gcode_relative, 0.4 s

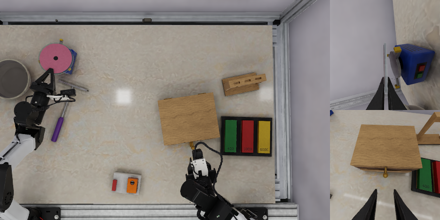R 228 -214 116, 66 13 -74, 20 -98 1, 34. L 545 311 111, 95 -25 -17, -14 12 -98, 6. Camera 355 -94 1230, 5 -1 -100, 0 -100 1

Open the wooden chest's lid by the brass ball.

T1 G91 G1 X0.3 Y-0.2 Z0.3 A0.0 B0.0 C-0.1 S33.7
T2 G91 G1 X-0.7 Y-1.0 Z-1.4 A-0.2 B0.3 C-0.2 S0.0
